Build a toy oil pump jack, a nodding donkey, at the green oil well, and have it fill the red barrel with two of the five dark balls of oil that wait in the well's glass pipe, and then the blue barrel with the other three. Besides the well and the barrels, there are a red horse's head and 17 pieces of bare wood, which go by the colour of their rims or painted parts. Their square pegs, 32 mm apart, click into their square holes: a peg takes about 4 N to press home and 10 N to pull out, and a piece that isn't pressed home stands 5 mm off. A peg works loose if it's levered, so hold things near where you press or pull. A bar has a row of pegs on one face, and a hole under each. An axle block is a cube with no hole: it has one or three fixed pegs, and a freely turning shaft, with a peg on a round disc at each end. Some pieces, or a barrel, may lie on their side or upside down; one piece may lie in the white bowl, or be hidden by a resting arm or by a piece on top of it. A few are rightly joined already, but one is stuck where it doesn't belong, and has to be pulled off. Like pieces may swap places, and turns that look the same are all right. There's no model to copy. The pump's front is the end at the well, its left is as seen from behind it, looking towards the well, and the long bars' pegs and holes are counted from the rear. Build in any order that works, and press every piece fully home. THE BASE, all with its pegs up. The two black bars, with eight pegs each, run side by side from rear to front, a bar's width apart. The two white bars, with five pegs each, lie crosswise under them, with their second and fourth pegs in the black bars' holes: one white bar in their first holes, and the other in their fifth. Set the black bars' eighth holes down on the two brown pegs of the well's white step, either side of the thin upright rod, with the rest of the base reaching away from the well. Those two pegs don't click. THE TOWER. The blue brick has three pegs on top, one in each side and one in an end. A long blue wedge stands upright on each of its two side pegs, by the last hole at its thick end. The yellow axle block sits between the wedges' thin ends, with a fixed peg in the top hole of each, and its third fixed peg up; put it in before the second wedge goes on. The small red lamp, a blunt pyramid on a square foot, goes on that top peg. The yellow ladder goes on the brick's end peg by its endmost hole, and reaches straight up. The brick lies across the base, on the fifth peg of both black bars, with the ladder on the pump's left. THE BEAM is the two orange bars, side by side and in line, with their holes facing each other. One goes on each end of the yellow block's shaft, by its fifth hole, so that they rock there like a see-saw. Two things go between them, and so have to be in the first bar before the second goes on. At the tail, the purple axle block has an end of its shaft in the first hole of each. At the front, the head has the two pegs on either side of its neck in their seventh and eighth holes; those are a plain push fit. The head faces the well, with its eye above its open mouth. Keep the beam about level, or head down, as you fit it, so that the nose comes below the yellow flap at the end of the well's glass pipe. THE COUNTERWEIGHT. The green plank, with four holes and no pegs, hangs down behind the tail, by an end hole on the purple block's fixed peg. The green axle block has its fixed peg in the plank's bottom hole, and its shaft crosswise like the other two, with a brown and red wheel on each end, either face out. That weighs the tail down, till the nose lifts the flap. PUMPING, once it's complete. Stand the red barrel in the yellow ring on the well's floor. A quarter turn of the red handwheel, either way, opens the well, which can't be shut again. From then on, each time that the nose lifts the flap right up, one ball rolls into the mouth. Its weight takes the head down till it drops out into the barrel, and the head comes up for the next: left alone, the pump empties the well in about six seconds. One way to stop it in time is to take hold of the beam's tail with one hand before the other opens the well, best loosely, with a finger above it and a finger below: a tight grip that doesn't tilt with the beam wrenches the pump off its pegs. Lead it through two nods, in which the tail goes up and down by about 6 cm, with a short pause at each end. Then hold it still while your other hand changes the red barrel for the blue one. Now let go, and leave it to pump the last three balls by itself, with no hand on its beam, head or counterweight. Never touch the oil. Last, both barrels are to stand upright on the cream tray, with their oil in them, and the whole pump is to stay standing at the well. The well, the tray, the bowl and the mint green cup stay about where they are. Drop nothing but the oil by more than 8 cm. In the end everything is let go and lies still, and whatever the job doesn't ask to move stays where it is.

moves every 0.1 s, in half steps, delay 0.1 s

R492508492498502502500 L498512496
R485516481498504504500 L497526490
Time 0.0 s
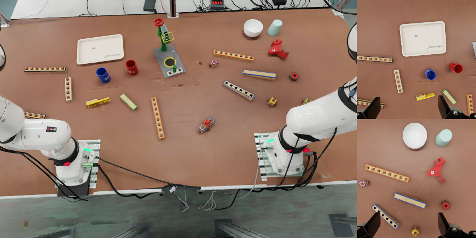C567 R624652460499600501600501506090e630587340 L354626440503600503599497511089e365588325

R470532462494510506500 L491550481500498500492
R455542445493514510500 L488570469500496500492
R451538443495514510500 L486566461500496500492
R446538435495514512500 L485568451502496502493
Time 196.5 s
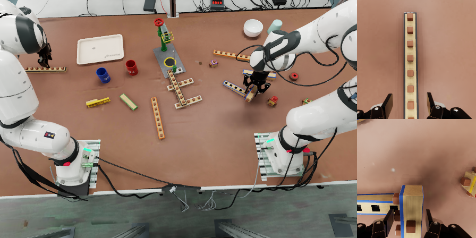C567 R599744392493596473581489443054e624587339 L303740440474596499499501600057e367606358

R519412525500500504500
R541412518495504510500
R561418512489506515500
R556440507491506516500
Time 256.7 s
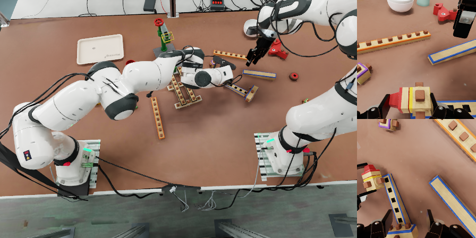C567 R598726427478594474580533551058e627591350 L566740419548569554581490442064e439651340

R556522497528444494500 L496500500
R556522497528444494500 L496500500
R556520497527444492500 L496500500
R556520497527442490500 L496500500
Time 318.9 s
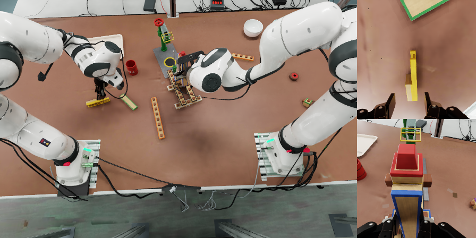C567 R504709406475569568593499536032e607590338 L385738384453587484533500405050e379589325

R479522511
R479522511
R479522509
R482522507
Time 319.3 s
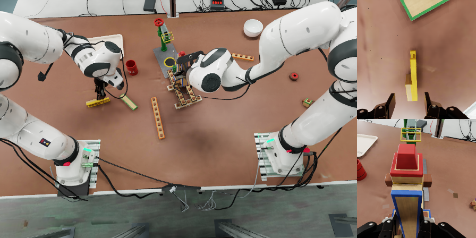C567 R503709406475569568593499536032e607591339 L385738384453587484533500405050e379589325

R488520505
R492514502
R498504500
hold
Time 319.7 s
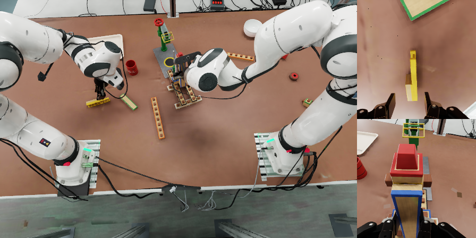C567 R501713407475570566593500536032e605592342 L385738384453587484533500405050e379589325

R504492498
R504492498
R504492496
R506492498
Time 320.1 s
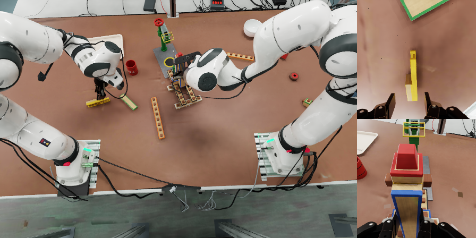C567 R501713407475571566593500536032e604593343 L385738384453587484533500405050e379589325

R506492498
R506492498
R506494498
R506494498
R506494498
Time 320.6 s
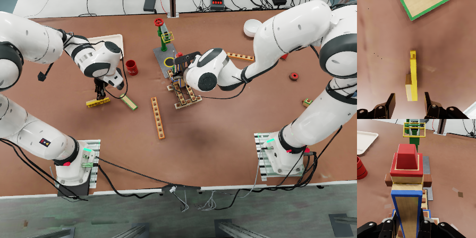C567 R501713407475571566593500536032e604593343 L385738384453587484533500405050e379589325

R506496498
R506498498
R506500498
R504500498
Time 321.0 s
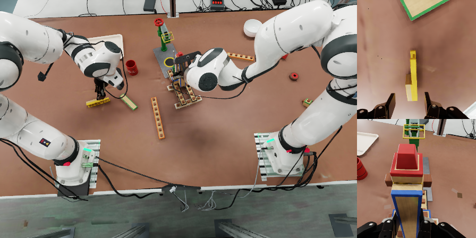C567 R501712407474570567593500536032e605592342 L385738384453587484533500405050e379589325

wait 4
R498502500
R498504500
R498504500
R498506500
R498508500
R498510500
R498510500
R498512502
R498512502
R498512502
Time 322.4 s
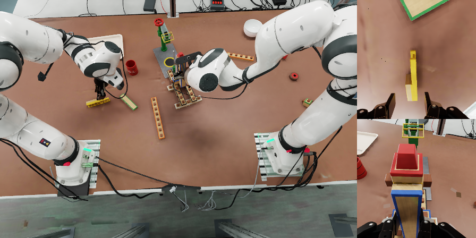C567 R502712407475570567593499536032e605592342 L385738384453587484533500405050e379589325

R496512502
R496514502
R496514502
R496514502
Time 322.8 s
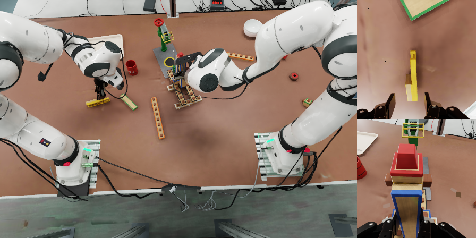C567 R502712407475570567593499536032e605592342 L385738384453587484532500405050e379589325

R496514502
R494514502
R494516502
R494516502
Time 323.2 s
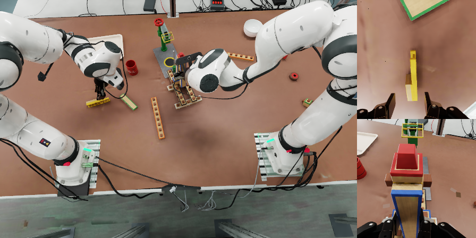C567 R502713407475570567593499536032e605592342 L385738384453587484532500405050e379589325

R494516502
R492514502
R492512502
R492510502
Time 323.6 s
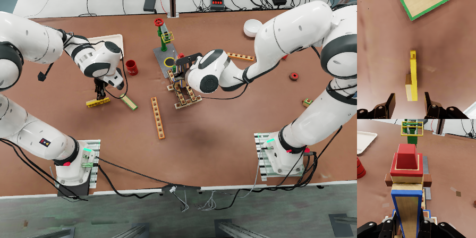C567 R503714407475570567593499536032e605592342 L385738384453587484532500405050e379589325

R492510502
R492510504
R492508504
R492506504
